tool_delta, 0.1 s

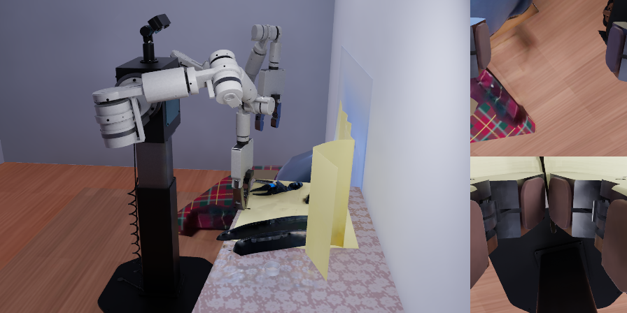R 27 860 1744, -1 100 0, -38 0 -92, 19. L 156 648 2202, -8 100 -3, -71 -8 -70, 102. Camera 866, 0 34 94, 100 0 0

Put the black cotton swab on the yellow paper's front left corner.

R500500500500500510502 L500500500
